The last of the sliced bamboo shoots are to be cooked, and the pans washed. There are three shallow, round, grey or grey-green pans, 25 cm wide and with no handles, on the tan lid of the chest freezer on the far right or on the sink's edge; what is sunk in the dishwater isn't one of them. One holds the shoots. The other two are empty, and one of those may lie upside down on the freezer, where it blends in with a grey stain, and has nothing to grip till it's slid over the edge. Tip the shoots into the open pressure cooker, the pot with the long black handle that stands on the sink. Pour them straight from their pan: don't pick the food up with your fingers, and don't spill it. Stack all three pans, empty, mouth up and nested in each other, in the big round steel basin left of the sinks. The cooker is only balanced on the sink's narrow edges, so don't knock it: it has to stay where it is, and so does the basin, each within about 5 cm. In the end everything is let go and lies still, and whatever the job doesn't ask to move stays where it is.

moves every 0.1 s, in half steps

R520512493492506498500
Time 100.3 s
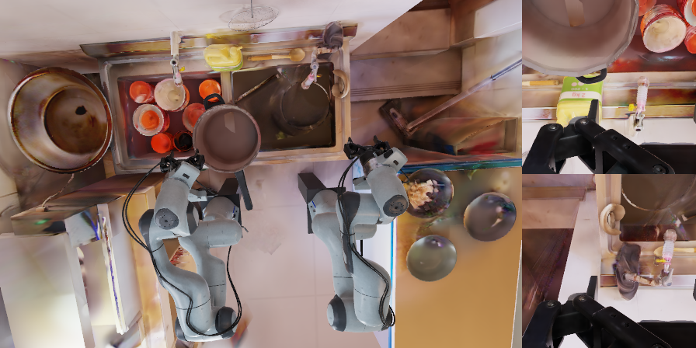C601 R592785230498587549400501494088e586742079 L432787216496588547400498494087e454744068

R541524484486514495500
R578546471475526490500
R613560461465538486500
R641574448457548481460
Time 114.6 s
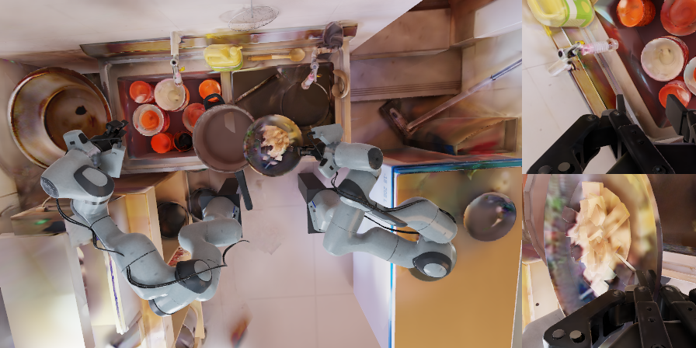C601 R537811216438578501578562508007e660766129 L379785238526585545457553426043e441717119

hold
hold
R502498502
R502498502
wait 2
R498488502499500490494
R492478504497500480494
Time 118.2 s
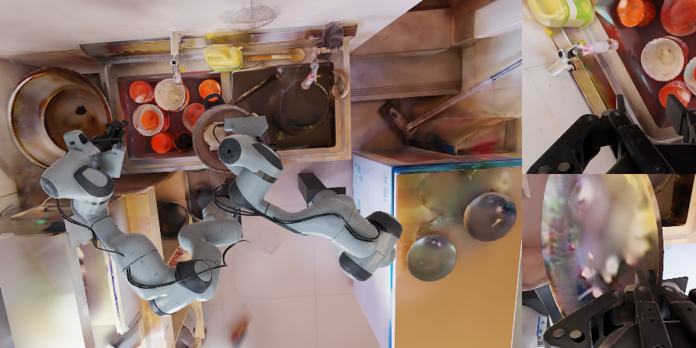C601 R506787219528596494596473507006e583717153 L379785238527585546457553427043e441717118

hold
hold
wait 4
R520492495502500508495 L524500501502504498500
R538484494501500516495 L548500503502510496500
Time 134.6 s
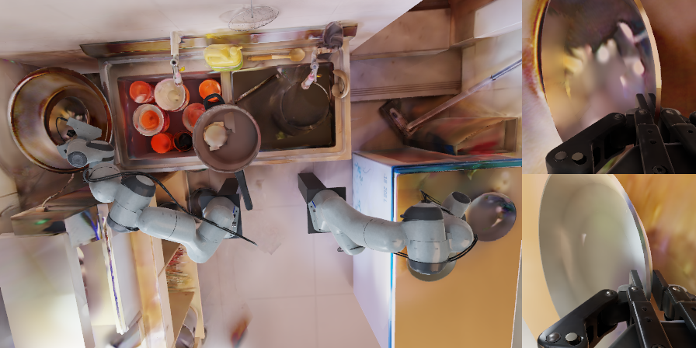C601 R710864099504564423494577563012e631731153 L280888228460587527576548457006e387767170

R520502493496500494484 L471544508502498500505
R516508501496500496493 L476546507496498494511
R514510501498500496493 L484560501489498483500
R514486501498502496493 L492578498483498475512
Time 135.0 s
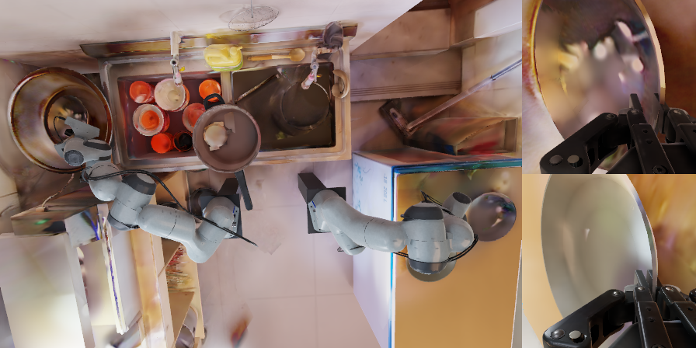C601 R711863098504563423494578563007e631731154 L278890229463589525578545456018e386770172

R512462503 L496590500482498471507
R508428502 L498596500482498471513
R504396502 L496600498480498473507
R498384500 L500596492481498477508
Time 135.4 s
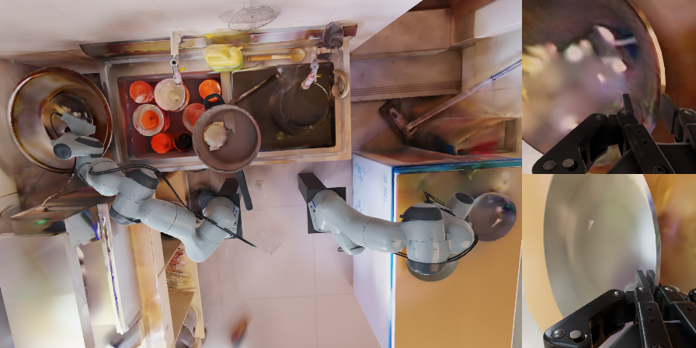C601 R714859099506564423496577563006e629730153 L279895229476595518583530453032e386776175

R490380493 L507594484481498481500
R483404491496502504495 L515584479487498487500
R477430489496502506495 L522572473490498491500
R473452488496502508495 L528546470492498494500
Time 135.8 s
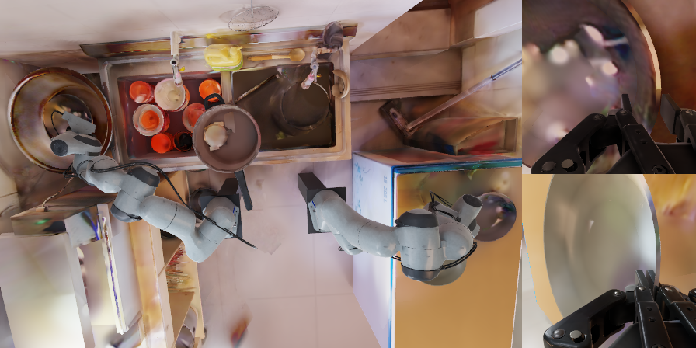C601 R715850100508564424498577564006e624726150 L280899228480597514584524452034e385779176

R473462488496502508495 L532520468494498496500
R477464489496502508495 L542486460498498502500
R479462489496502508495 L553454457504498508500
R483464491496502506495 L567422450509498515500
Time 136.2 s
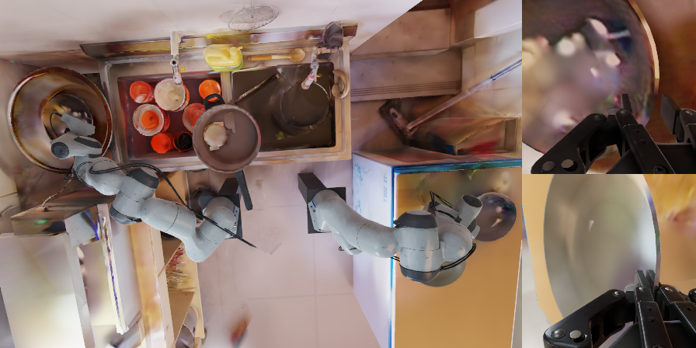C601 R714848099506563423496578563006e622725150 L280893226475596516584529453034e387772175

R486472493 L583402447513500517500
R490486497 L593402445513502515500
R494496498 L597410446513504513500
L589434451509504511500
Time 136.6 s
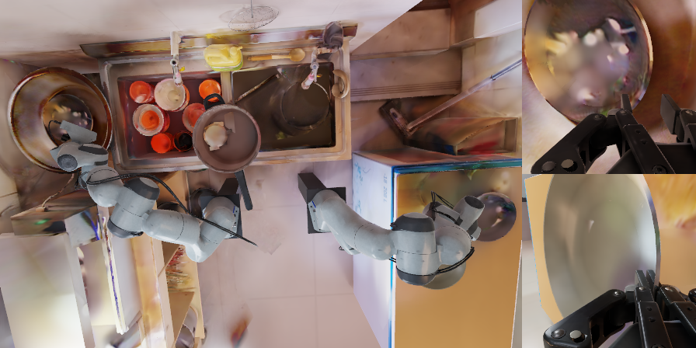C601 R712845098505563422496578563006e620724148 L285876223465591522580541457034e394755170

R502504500 L575456454508504508500
R504504500 L558488465
R506504500 L541510476
R506504500 L529526484
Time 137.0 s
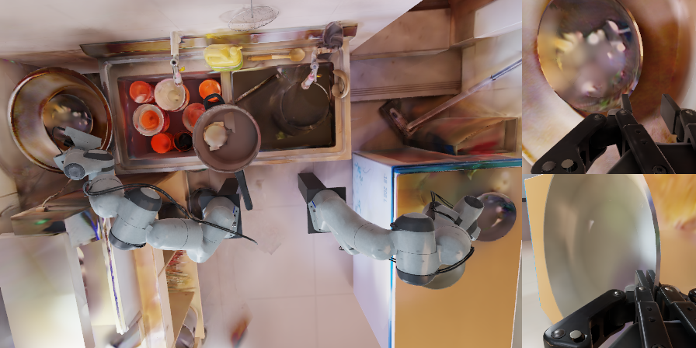C601 R711845099505563422495578563006e620724148 L292866219461588526578546458034e399744164

R506504498 L519532489
R506504498 L515534491
R506502498 L512532493
R506502498 L508528492
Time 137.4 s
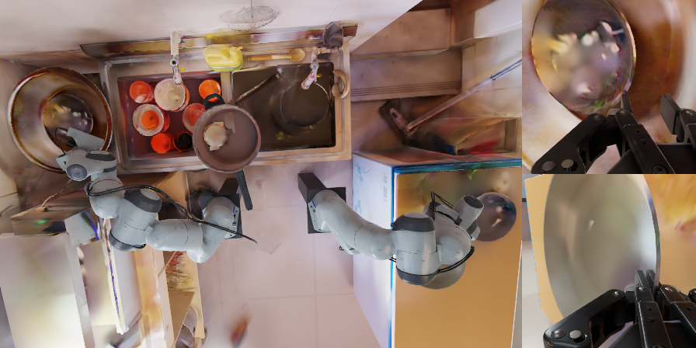C601 R711846098505563422495578562006e620724148 L294868218462589526578546457034e399744163

R506500498 L502522496
R508500500 L496516500
R506500500 L494510502
R504500500 L494506504
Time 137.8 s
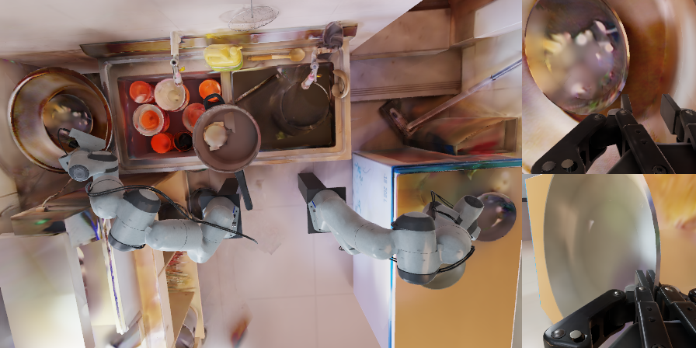C601 R712846098505562422495578562006e620724149 L295870217463589526578545457034e398744163

L494502506
L494498506
L492498506
L494498504
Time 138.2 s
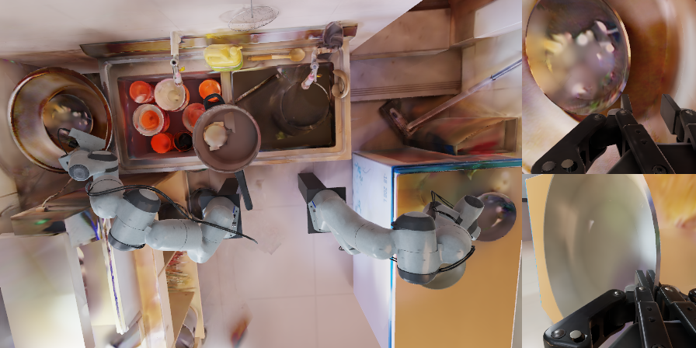C601 R712846098505562422496578562006e620724149 L294870217462589526578546457034e398745163

L496500504
hold
hold
hold
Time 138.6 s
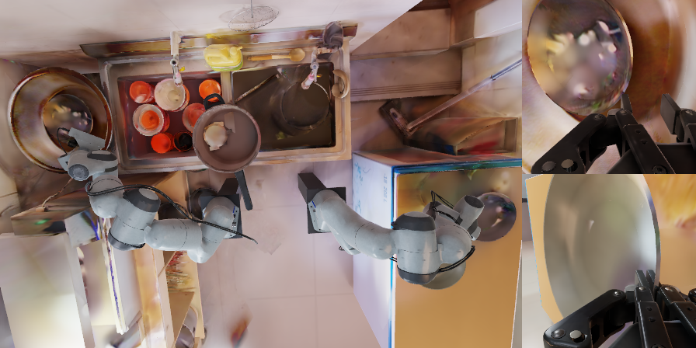C601 R712846098505562422496578562006e620724149 L294870217462589526578546457034e397745163

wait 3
R515496515500496502495
R530492530502492504495
R559482554502486506495
R580476573501482510495
R603470592501476512495
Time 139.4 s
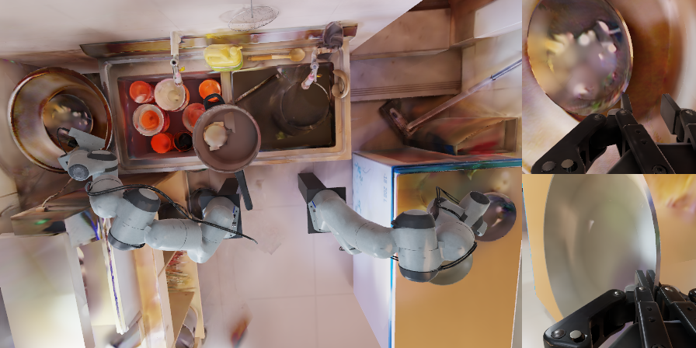C601 R717844104508564423493577563006e621725150 L294870217462589526578546457034e397745163

R614464605501472514495
R622460611501470514495
R621458613501470516495
R621456613503470516495
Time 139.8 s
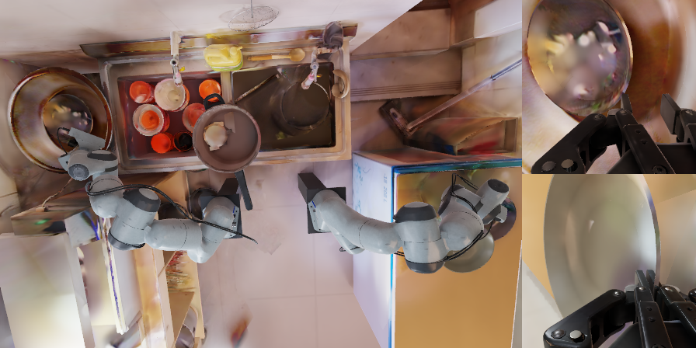C601 R736838124517568428478573564006e626728156 L294870218462589526578546457034e397745163

R621456613505468516495
R617456613509468515495
R615456613511468515495
R602458602513470513495
